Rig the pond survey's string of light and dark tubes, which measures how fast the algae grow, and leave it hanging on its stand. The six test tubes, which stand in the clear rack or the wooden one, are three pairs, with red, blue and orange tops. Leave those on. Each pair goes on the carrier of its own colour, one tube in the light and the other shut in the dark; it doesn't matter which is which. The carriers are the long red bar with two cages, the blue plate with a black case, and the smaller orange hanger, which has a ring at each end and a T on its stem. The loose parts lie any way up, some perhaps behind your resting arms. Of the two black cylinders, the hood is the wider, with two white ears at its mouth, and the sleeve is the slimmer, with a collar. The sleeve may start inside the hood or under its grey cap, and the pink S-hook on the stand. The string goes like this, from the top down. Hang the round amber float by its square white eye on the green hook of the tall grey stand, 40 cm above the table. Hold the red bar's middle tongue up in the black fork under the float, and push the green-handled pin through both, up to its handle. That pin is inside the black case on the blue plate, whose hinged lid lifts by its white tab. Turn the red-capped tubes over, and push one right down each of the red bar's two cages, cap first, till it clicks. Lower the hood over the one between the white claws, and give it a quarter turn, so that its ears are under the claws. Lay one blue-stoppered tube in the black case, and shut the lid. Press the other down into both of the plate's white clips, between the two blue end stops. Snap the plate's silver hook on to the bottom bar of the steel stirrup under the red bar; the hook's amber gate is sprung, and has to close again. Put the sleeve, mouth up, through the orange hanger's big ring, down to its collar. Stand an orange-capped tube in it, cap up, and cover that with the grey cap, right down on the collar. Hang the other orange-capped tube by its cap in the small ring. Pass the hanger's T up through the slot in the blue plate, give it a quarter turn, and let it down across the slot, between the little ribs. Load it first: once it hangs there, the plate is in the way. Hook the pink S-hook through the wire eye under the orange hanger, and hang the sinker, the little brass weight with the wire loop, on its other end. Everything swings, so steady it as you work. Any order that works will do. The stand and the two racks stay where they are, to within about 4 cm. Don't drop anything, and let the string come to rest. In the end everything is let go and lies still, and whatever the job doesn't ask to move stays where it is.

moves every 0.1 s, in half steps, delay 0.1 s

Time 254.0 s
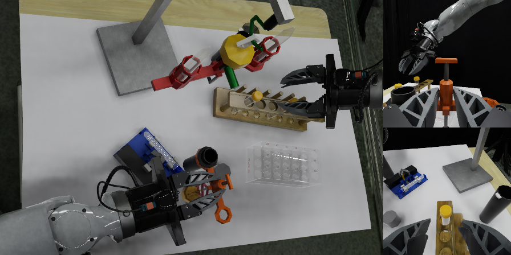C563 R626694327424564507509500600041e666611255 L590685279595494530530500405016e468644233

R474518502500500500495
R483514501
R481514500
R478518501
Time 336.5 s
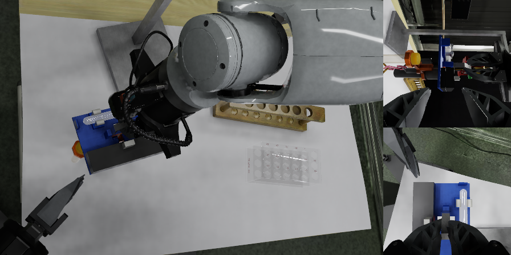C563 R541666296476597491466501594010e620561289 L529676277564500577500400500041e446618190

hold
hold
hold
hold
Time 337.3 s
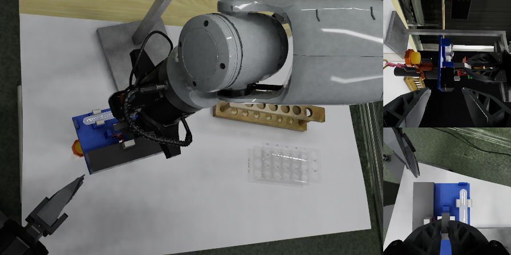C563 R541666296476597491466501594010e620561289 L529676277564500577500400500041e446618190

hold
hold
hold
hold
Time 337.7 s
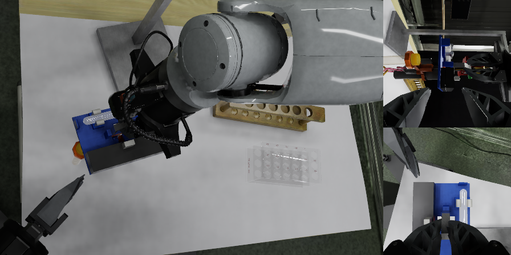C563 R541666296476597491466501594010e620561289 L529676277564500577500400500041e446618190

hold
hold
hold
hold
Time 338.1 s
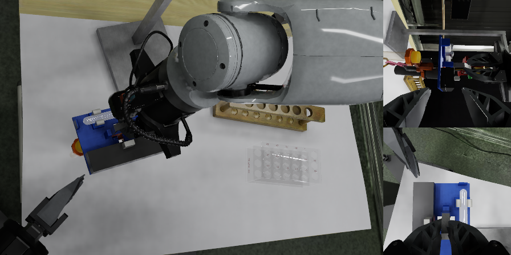C563 R541666296476597491466501594010e620561289 L529676277564500577500400500041e447618190

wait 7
L514500515
L526500528501502498500
L527498526
L520500522
L518500517
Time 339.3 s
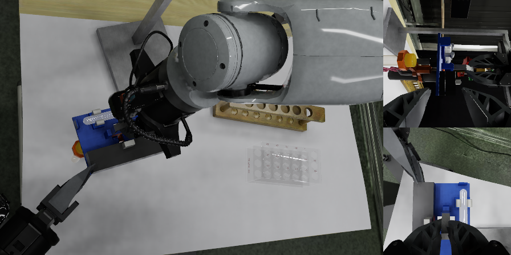C563 R541666296476597491466501594010e620561289 L532676281565499576499400500041e449622190

L514498515
L510500508
L508500507
L510500508
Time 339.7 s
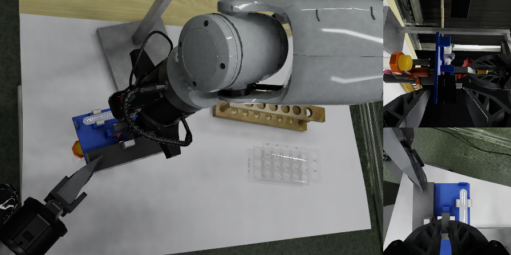C563 R541666296476597491466501594010e620561289 L535676284565499576499400500041e450625191

L511500510
L512500508
L510500508
L505502504
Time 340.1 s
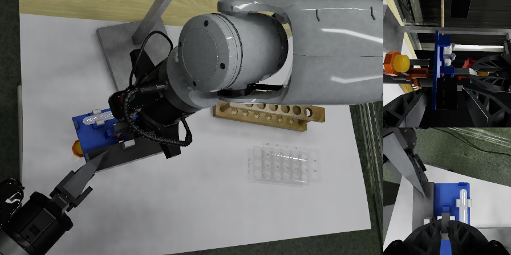C563 R541666296476597491466501594010e620561289 L537676286565499576499400500041e451627191

hold
hold
hold
L503500499500502500460
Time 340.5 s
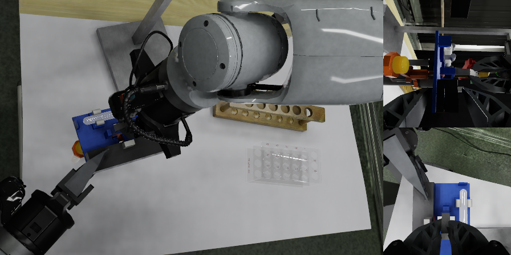C563 R541666296476597491466501594010e620561289 L537676287565499576499400500041e452627191

L501500498500500500460
L500500500500500500472
L500500500500500500474
L500500500500500500474
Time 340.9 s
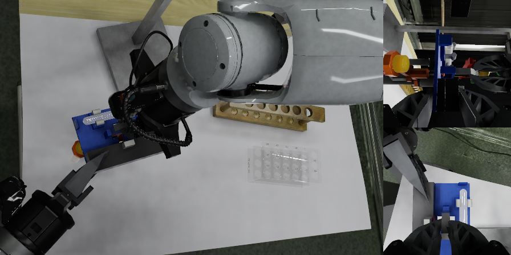C563 R541666296476597491466501594010e620561289 L537676287565499576499400500026e452627191

L500500500501500498474
hold
hold
hold
hold
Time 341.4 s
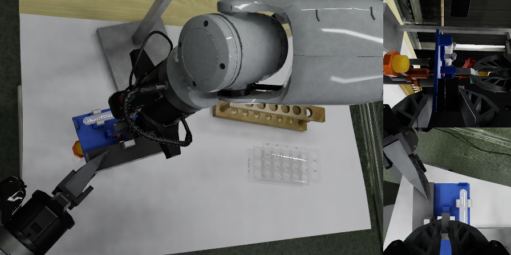C563 R541666296476597491466501594010e620561289 L537676287565499576498400500026e452627191

R500500500500500500516
R500500500500500500516
R500500500500500500513
L502494501
L502494501
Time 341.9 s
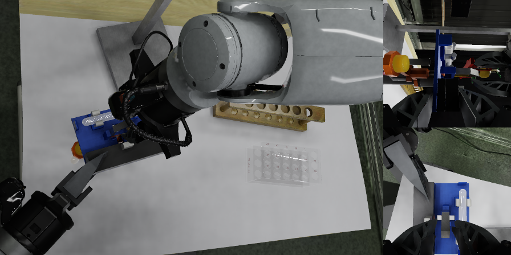C563 R541666295476597491466501594024e620561289 L537677286565499576498400500026e452627191

L500496500
L500496500
R504488501 L499496502
R506476502 L499496502
R507470504 L501496503
R508474503 L501496503
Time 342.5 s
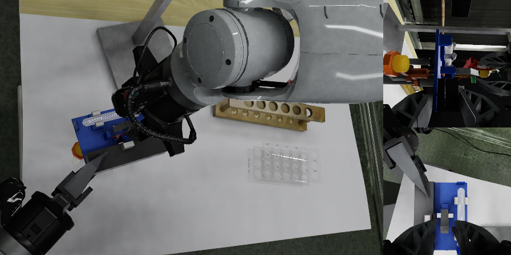C563 R541663296476597491466501594025e621559288 L537677286565499576498400500026e452627191

R508474503 L499496502
R508472503 L499496502
R508470503 L499496502
R506472502 L499496502
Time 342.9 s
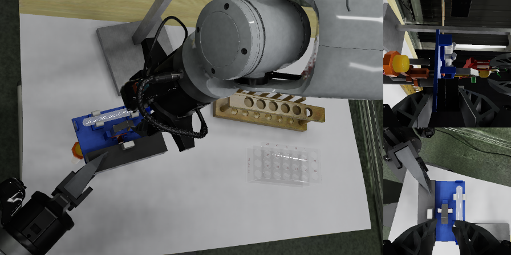C563 R543658297476597491465501594025e623556286 L537677286565499576498400500026e452627191

R504484501 L499496502
R502496501 L501496503
L502496501
hold
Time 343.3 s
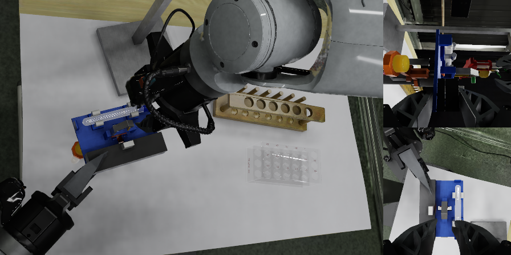C563 R543655297476597491466500594025e625555285 L537676286565499576498400500026e452627191

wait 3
R508500496509486505500
R514500496520474511500
R518500496521472513500
R519500494521470513500
R518498496521470513500
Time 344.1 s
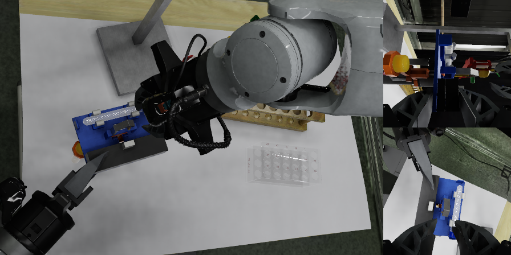C563 R546655296470595498450486585025e631554282 L537676286565499576498400500026e452627191

R519498494521472513500
R518500496523472512500
R519500494521472512500
R519498494521472513500
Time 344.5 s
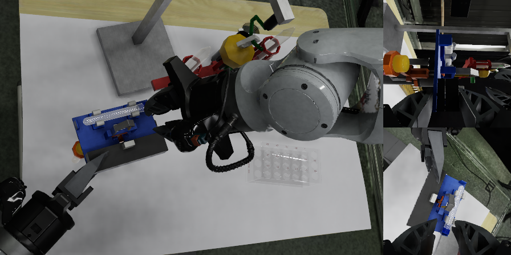C563 R549655296462592505436470571025e638553278 L537676286565499576498400500026e452627191

R518498496521472513500
R520500496521472513500
R520500496523472514500
R524502498524476517500
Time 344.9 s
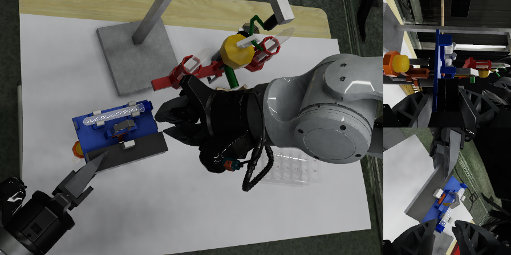C563 R553655295450586511426451546025e648554272 L538676286565499576498400500026e452627191

R524502498524478517500
R527504501524484517500
R528506503523490519500
R523506501514494515500
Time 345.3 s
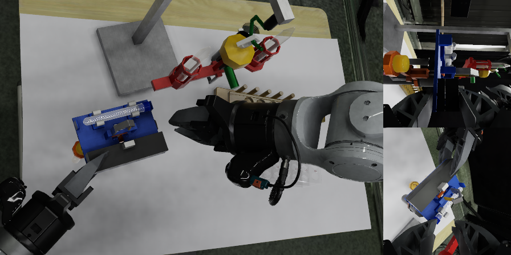C563 R558655296438577518427436523025e658559265 L538676286565499576498400500026e452627191

R520506503512500515500
R522504510519502517500
R527508507518502517500
R527508507513508517500
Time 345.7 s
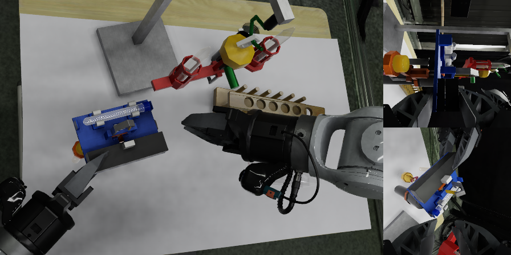C563 R562656297430566526434426512025e666566257 L538676286565499576498400500026e452627191

R526508511513512519500
R527510513513514519500
R518508508507508511500
R518508508505512510500
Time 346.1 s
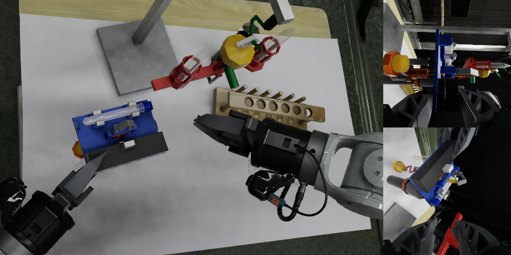C563 R567658299424554536445417509025e672574250 L538676286565499576498400500026e452627191

R520506515509516516500
R523512512509518518500
R523514512507520517500
R525514513505524516500
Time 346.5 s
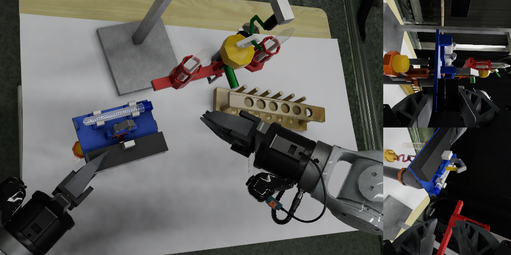C563 R570659302424543548455411508025e675580245 L538676286565499576498400500026e452627191

R521514512504520514500
R520516509503520516500
R523516512504522518500
R518518504502518513500
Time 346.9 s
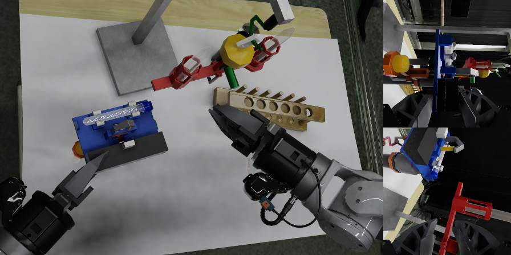C563 R575660305428531562468406510025e675585246 L538676286565499576498400500026e452627191

R518518504502518511500
R520514511505522516500
R516516508502518513500
R514516503502516511500
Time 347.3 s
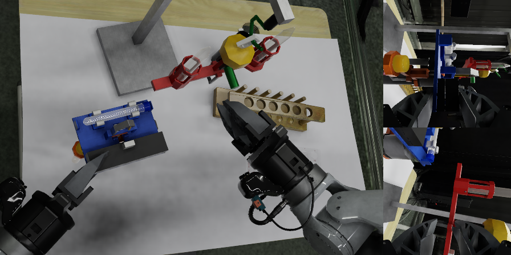C563 R580662308436521573480403511025e673590252 L538676286565499576498400500026e452627191

R516508510504518512500
R513512506504516512500
R507508504503512510500
R508510503502510507500
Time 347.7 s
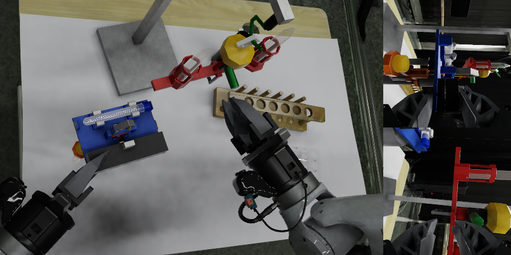C563 R583663310444513582490401509025e670595256 L538676286565499576498400500026e452627191

R510504508504512508500
R510504508504512508500
R508504507504512508500
R508504507504510508500
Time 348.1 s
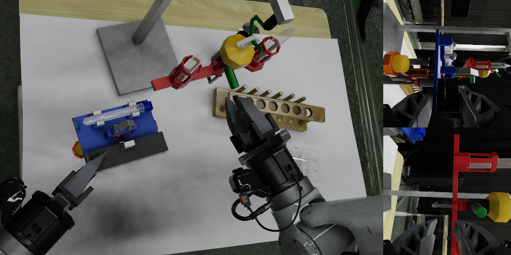C563 R585664312451508587496400508025e669599257 L538676286565499576498400500026e452627191

R503504503502506505500
R504494508506510502500
R506482515509516499500
R503476516511516499500
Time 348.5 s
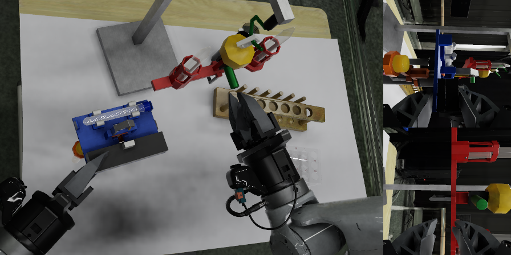C563 R587663313456505590499400505025e667603258 L538676286565499576498400500026e452627191

R499482510508510501500
R497494503
Re503506491
Re503504491
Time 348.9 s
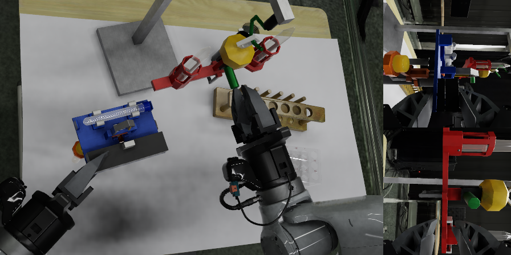C563 R587660315463500593499400500025e666606259 L538676286565499576498400500026e452627191

hold
hold
hold
R497500509
R494500517
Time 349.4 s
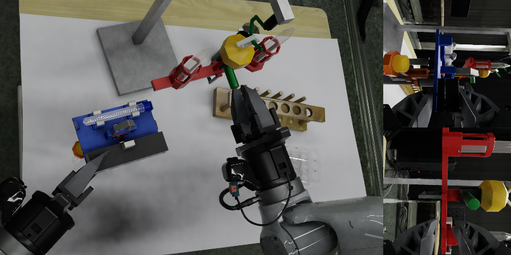C563 R587660316463500593499400500025e666606258 L538676286565499576498400500026e452627191

R489500520
R490500516
R491498514499498502500
R491500514
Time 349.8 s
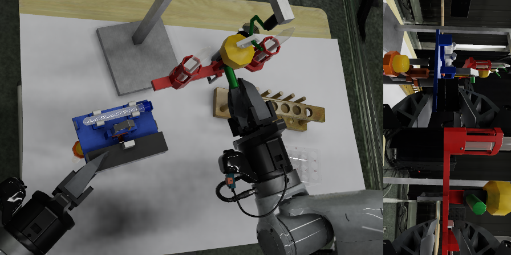C563 R586661318463500593499400500025e666607259 L538676286565499576498400500026e452627191

R491498514
R492498512e499506497
R494498511e501506496
R497502509
